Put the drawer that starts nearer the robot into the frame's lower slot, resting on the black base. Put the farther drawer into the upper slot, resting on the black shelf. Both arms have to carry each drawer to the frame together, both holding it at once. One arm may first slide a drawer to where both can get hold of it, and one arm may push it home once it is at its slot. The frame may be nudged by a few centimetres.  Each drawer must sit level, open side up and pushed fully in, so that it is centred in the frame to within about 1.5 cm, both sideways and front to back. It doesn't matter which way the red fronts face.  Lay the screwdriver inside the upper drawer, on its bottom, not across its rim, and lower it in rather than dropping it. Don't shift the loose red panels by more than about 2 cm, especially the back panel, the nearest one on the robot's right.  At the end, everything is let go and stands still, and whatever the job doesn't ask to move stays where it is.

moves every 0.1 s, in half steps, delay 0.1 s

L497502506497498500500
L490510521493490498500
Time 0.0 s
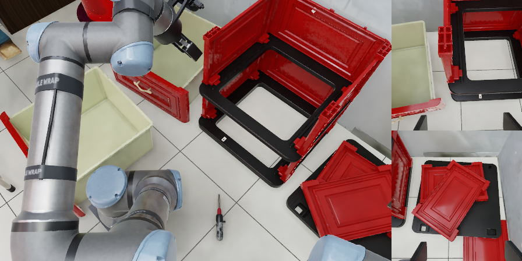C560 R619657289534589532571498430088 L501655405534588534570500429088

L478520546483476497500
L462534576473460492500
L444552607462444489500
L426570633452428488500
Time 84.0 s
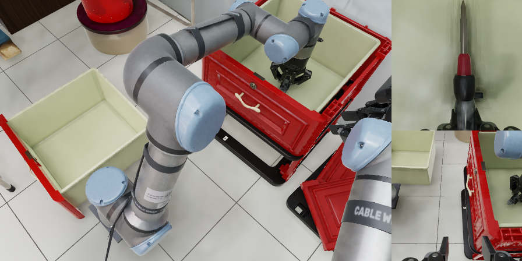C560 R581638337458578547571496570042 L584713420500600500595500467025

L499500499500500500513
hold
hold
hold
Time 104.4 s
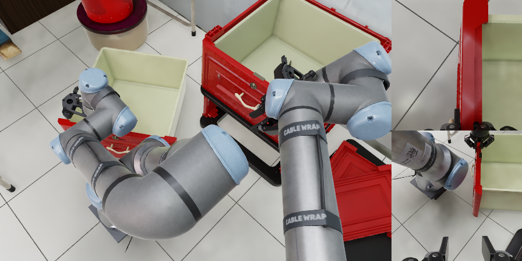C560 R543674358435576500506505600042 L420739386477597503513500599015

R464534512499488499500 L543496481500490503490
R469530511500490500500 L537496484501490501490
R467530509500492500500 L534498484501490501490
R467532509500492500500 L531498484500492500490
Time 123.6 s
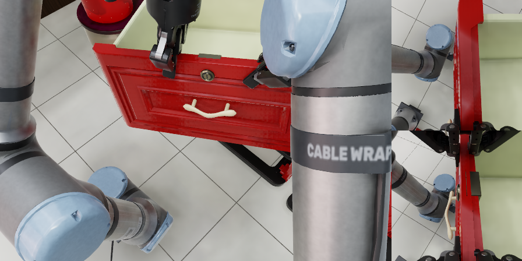C560 R528598332450587507526508596015 L495603340490599495527508596015

R484470457492514494490 L491486473490514493490
R484470457492514494490 L491486473490514493490
R485472462492514494490 L491486476492514494490
R484474460492514494490 L492488474492514494490
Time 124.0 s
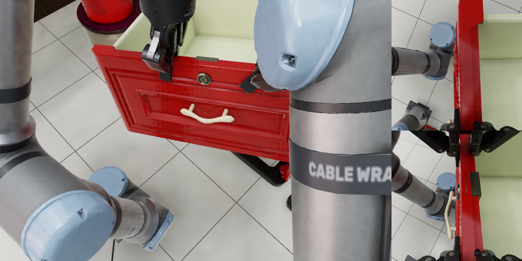C560 R526595327453588506532511594015 L494601337492599491533511594015

R485474459492514494490 L492488472492514494490
R487476457490514496490 L493490470489514494490
R485476456490514496490 L492490469487514496490
R485476456490514496490 L493490467487514496490
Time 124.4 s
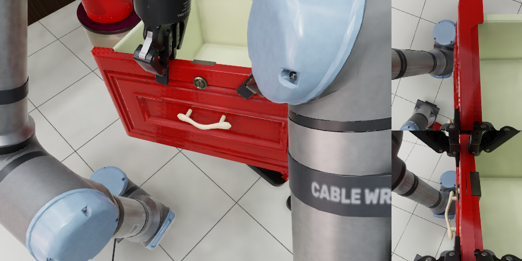C560 R524592322456590505538514591015 L493600334494599487539514591015

R485476456490514496490 L493490467487514496490
R487478457492514497490 L493490470487514496490
R492482457489514500490 L501492469486514497490
R498486455487516501490 L505494468484516501490
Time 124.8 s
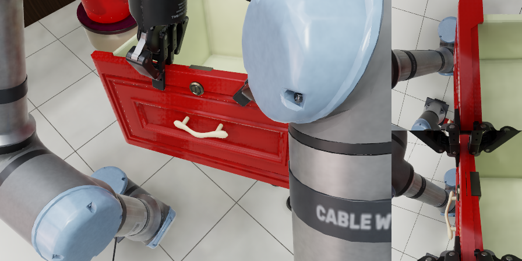C560 R522590317458591503544518588015 L492599330494598483545518588015

R502488453486516503490 L511498465483516503490
R505490451483518503490 L512498463482518504490
R507490449482518504490 L513500462482518504490
R512496452484516507490 L519504465483516505490
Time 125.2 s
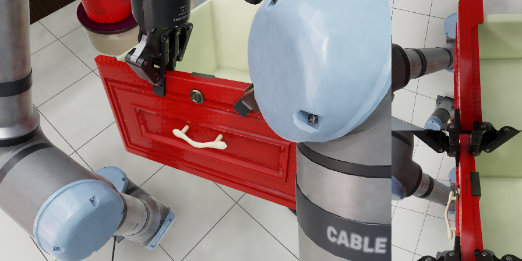C560 R522589312457590500550524583015 L493598326492597476550524583015

R516504456486516508490 L522508468484514507490
R521510458488514511490 L526510469487514510490
R523514461488514511490 L527512471488512511490
R526516461490512513490 L529514472488512511490
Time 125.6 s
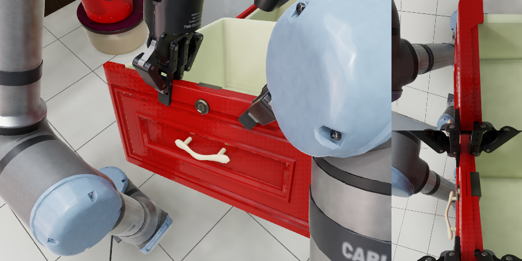C560 R524589307454589497554531578015 L496599322488595471555531578015

R528518462491512511490 L529514472488512511490
R525516465491512511490 L527514476490512510490
R523518466493510510490 L526514475493510510490
R522520465496510510490 L525516474494510511490
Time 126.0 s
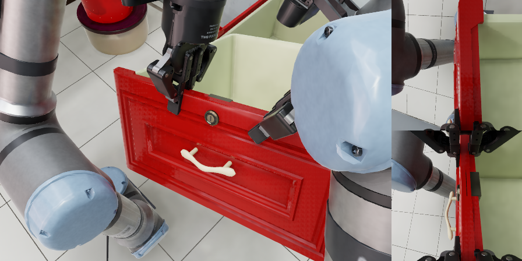C560 R527591302450586495556537574015 L499600319482593467557537573015

R520522464497508508490 L523516472496508510490
R520522464498508510490 L523518472497508511490
R519522462498508510490 L522518471497508511490
R520524461498508510490 L522518471498508510490
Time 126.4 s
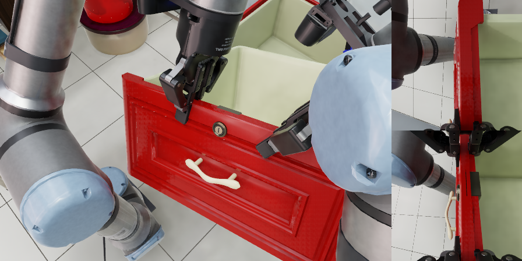C560 R530594298446584495558541571015 L502602316477591466558541570015

R520524461500508511490 L522518471498508510490
R520524461500508511490 L522518471498508510490
R519524462501508510490 L522518471498508510490
R516526462501508510490 L519520471498506510490
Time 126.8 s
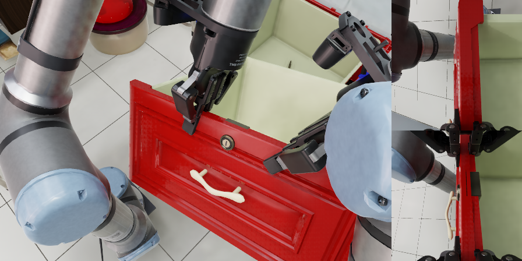C560 R532597294442582496558544568015 L505604312472590466559544568015

R515526461501506510490 L516520471500506511490
R513526462503506509490 L515520469501506510490
R512526461503506509490 L515520469501506510490
R512526461503506509490 L515520469501506510490
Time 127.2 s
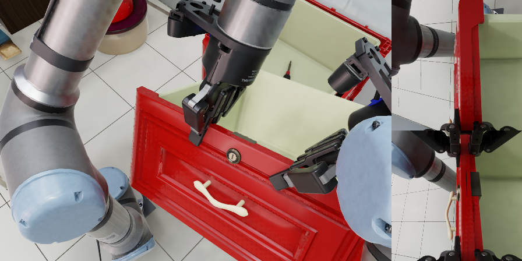C560 R534600289439579498558547566015 L507607309468588466559547566015

R512528461503506509490 L515520469501506510490
R512528461503506509490 L515520469501506510490
R509522469501504507490 L510516476501504507490
R509524472501504507490 L509518478500504508490
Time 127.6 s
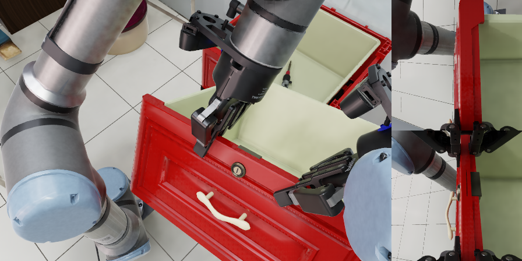C560 R536604285436577500558548565015 L509609305463587468559549565015

R509526472501506507490 L509520478500504508490
R508530470501506507490 L509524478500506508490
R509532469500506508490 L510526476500506508490
R509534469500506508490 L510526476501506510490
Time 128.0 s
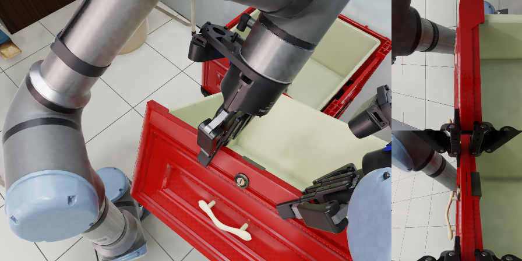C560 R537607282434575501558550564015 L510611302460586468558551563015

R509536469501506510490 L512528475501506510490
R508536468501506510490 L512528475501506510490
R508536468501506510490 L512528475501506510490
R508538470501506510490 L510530479501506510490
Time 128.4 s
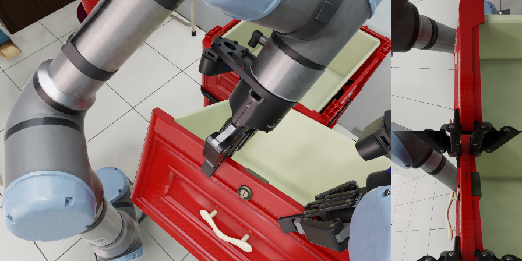C560 R538611278431572503558552563015 L512615299456584470558553562015

R506540475500506508490 L509532483500506508490
R505542479500506508490 L509536486500506508490
R503544480500506508490 L507538487500506508490
R505546482501506507490 L506538489500506508490
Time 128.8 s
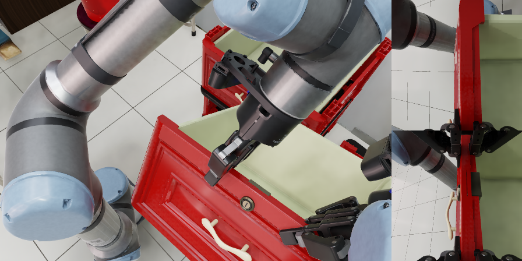C560 R539616275428569505557555561015 L513618297452583471558555561015

R503546483501506507490 L506538489501506510490
R503546483501506507490 L507538490501506510490
R503546483501506507490 L507538490501506510490
R503548489500506508490 L506540494498504510490
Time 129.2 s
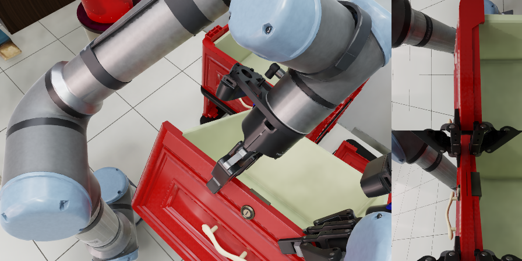C560 R539621273426567507557557560015 L514623296448581472557557559015

R500548494500504508490 L503542500498504510490
R500548500498504510490 L501544504497504508490
R500548503497504508490 L501544507497504508490
R499548504497504508490 L500544508497504508490
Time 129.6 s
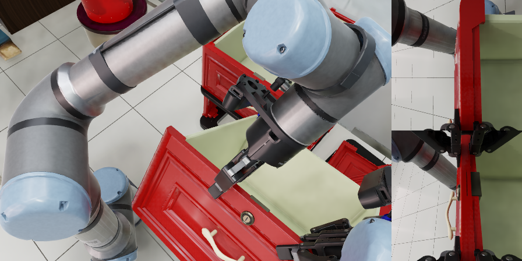C560 R539627272424564508556559558015 L515628295444579473556560558015

R497548506498504507490 L498544510497504508490
R498548507498504507490 L498544510497504508490
R498548507498504507490 L498542510497504508490
R497546511498502507490 L498540516496502507490
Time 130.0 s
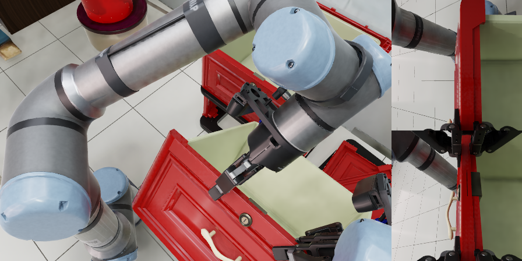C560 R539633273422562508555562556015 L515633296441576473555562556015

R495544518498502507490 L497538520496502507490
R494542523497500508490 L495538524496500507490
R494540525496500507490 L494536528496500507490
R494540528496500507490 L494536528496500507490
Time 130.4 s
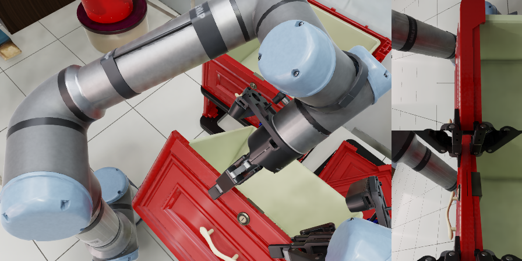C560 R539638275420559508553564555015 L515638298438574472553565554015

R494540528496500507490 L494536531496500507490
R495540530496500507490 L494538531496500507490
R494540528496500507490 L494536531496500507490
R494536531496500504490 L491534531496500504490
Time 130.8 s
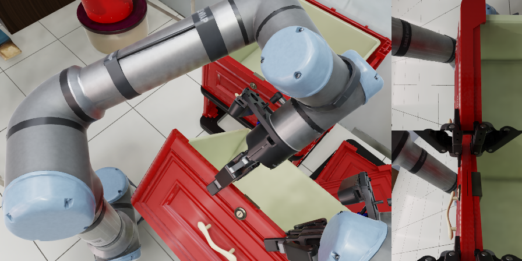C560 R538643278418557507551567554015 L514643302436571470551568553015

R491534534496500504490 L488532534496500504490
R489532535496500504490 L487530535
R488530537496500504490 L485530537496500504490
R487530538496498504490 L484528538496498504490
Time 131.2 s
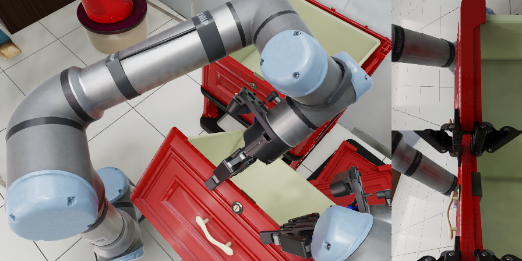C560 R537647282417555506550569552015 L513647306435569469550570551015

R488530539496498504490 L484528538494498506490
R488530539496498504490 L484528538494498506490
R488530539496498504490 L484528538496498504490
R485528539496498504490 L484526538
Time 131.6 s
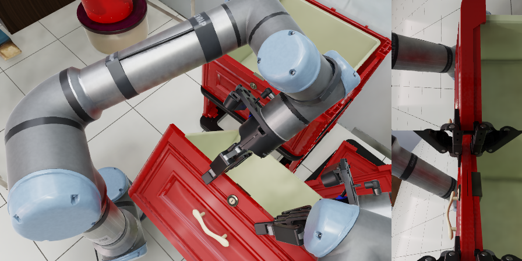C560 R536651286416554505548571551015 L512651310434567467548572550015

R485524539 L482524539497500503490
R482522539 L481522541
R481522541497500503490 L481520541497500503490
R481522541 L478520541
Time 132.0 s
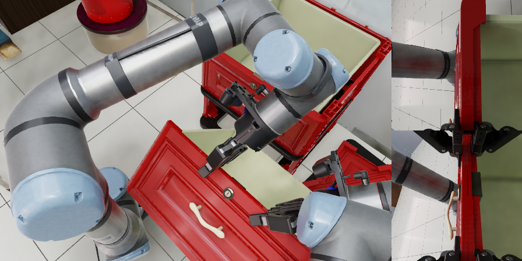C560 R534654291415553503547573550015 L510654315433566466547573549015

R481520541497500503490 L478520541497500503490
R481520541 L478520541
R482520539 L480520539496500501490
R480518539497500503490 L478518541
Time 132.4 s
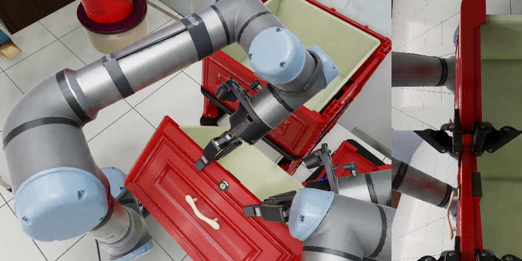C560 R532656296414552503546574549015 L508656320432565465546574548015

R478516541 L478516541
R477516539 L475514541
R475514541 L474512542
R475514541499502499490 L474512542
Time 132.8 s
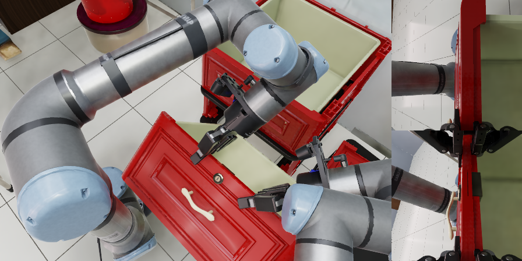C560 R530658301414551502545575548015 L505658325432564464546575547015

R475514541 L474512542499502501490
R475514541 L474512542
R480510531 L478510532
R480508531 L478508532
